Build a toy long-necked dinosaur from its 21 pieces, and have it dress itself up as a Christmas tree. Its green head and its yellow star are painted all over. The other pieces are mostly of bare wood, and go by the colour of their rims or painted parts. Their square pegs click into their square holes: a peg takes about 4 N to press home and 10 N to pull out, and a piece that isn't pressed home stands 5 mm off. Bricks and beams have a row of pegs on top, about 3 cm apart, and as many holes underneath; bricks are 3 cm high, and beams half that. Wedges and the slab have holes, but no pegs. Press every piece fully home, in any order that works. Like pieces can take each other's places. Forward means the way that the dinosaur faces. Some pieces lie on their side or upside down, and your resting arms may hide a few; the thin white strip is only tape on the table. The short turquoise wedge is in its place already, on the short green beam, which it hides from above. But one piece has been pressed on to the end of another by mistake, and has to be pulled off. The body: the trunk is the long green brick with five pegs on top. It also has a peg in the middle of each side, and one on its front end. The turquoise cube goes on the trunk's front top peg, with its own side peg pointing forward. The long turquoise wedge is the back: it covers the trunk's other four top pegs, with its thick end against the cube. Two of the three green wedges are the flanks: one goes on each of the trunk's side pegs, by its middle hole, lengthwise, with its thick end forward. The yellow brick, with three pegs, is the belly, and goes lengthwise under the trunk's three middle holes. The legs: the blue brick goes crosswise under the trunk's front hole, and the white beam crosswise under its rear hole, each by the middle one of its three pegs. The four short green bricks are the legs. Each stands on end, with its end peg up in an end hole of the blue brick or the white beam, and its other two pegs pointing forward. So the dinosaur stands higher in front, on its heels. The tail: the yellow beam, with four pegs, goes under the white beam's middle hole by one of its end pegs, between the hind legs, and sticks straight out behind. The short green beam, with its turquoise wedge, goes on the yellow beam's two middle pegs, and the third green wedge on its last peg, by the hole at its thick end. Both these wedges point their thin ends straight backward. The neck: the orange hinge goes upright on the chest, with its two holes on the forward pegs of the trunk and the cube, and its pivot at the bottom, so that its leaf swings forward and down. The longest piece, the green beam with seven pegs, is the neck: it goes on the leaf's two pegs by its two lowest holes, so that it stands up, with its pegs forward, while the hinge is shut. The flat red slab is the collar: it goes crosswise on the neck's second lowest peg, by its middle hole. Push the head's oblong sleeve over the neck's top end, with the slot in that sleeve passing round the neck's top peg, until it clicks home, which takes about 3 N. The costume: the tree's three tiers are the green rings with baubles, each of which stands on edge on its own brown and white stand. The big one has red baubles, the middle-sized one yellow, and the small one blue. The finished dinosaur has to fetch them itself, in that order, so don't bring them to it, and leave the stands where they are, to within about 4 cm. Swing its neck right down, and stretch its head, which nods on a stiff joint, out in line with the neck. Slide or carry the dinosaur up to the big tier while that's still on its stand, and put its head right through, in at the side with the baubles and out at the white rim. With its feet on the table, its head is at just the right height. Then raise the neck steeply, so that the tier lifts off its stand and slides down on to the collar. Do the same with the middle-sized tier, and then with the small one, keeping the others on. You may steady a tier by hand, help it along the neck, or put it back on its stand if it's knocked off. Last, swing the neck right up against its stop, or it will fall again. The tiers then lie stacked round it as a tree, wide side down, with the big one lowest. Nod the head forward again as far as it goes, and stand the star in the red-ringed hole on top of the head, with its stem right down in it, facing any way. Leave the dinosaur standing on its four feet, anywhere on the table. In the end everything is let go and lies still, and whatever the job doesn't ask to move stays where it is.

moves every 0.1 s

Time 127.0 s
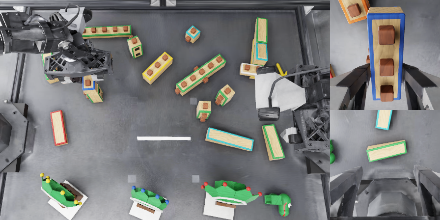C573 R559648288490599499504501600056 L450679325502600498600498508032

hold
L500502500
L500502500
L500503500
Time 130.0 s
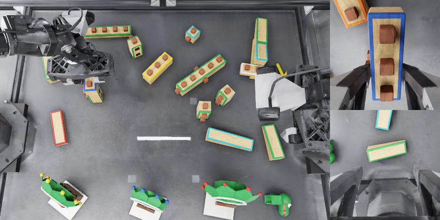C573 R559648288490599499504501600056 L451682326501600499600499507032

L497505499497499497490
L497505498502499497490
L498504498504500500490
L498504498503500504490
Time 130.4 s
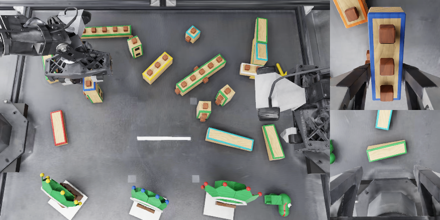C573 R559648288490599499504501600056 L450682325504600499600496508032

L498504499501500504490
L498505500499500503490
L498505500498500503490
L498505500
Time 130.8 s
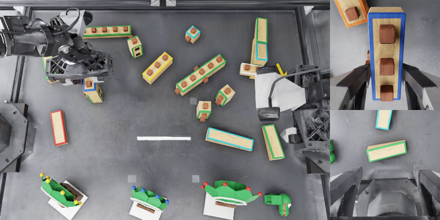C573 R559648288490599499504501600056 L450682325503600500600497507032

L497505499
L498505499
L497505499
L498505499
L497505499
L497505498
L498505499
L499495500499500501490
L501485500499501500490
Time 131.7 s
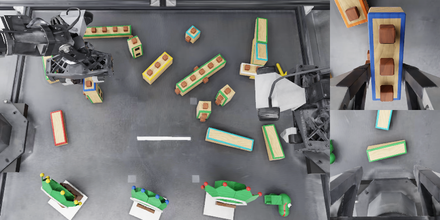C573 R559648288490599499504501600056 L450682325501600499600499507032

L509478505500511500490
L521471512501520498490
L534469520502533497490
L540472525501542498490
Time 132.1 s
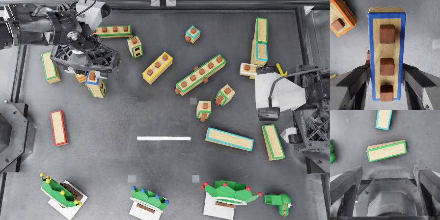C573 R559648288490599499504501600056 L457674328500600498597499474032

L544482528502548498490
L545491529502550498490
L541501526502546497490
L537506525502541497490
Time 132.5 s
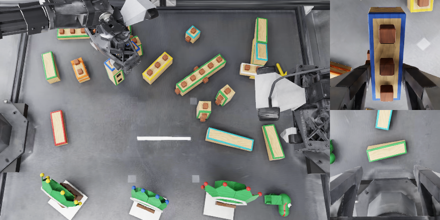C573 R559648288490599499504501600056 L471675337500600497563498422032

L529507520501531497490
L523504516501522497490
L515497510501511497490
L509493506502503497490
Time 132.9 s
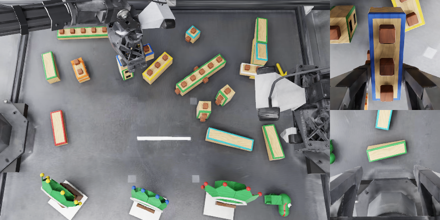C573 R559648288490599499504501600056 L477679340499600496541497409032

L506490504502500497490
L505490504501500497490
L505490504501500497490
L505490504501499497490
L504492503
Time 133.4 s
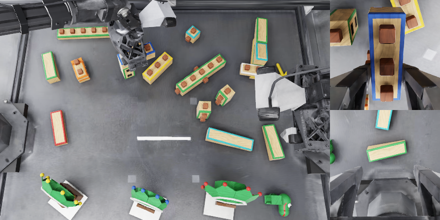C573 R559648288490599499504501600056 L477678341500600497540497409032

L503493502
L502495501
L501496501
L500496500
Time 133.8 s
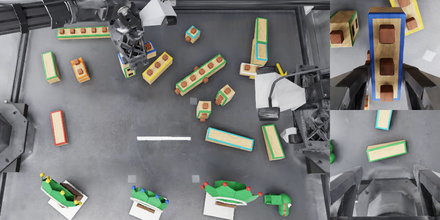C573 R559648288490599499504501600056 L478677341501600497541497409032

L500496500
L500497500
hold
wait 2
L491500509501499500490
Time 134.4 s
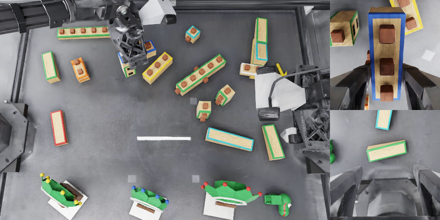C573 R559648288490599499504501600056 L478676341502600497541497409032

L484501516
L482502516501499500490
L481503513
L484503510501500500490
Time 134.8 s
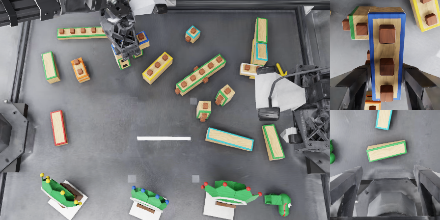C573 R559648288490599499504501600056 L473676347503600499543497410032

L486504508
L488505506
L489505505
L492504503
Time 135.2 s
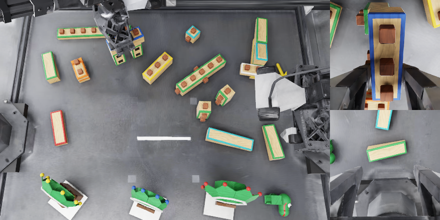C573 R559648288490599499504501600056 L470675350504600499543498410032

L493507501
L493509501500500501490
L493511501
L494509500
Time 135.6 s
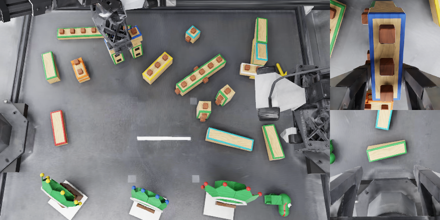C573 R559648288490599499504501600056 L469677352504600500544498410032

L495508499
L496506498
L497506498
L497506498
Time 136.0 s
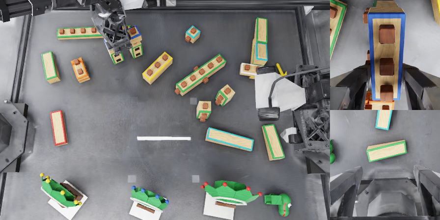C573 R559648288490599499504501600056 L468677352504600500544498410032

L497506498
L497504498
L499503499
L500502499
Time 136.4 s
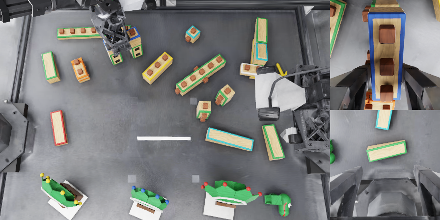C573 R559648288490599499504501600056 L468678351503600500543498410032

L499502499
L499502499
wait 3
L501501499
hold
L501502499
L501503500
L501504500
L500504499
L501504499
L500504499
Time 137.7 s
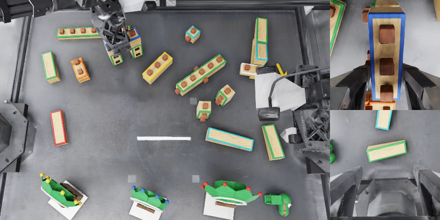C573 R559648288490599499504501600056 L468679351503600500543498410032

L500505499
L500505499
L500504499
L500503499
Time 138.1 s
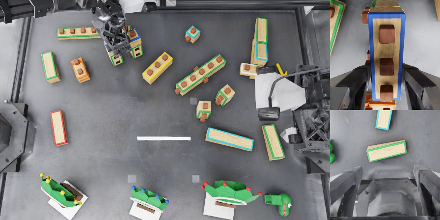C573 R559648288490599499504501600056 L468680352503600500543498410032

L500502499
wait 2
L499503498
L498506498499500501490
L498507498
L497509498
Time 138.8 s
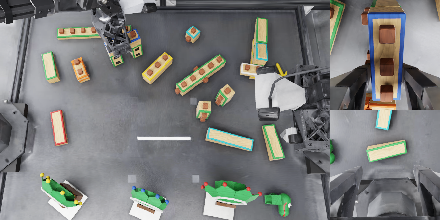C573 R559648288490599499504501600056 L468681352504600500543498410032

L495510497499500503490
L494511496498501504490
L492512495497501504490
L491513495497500505490
L492514496499500503490
L493514495500501500490
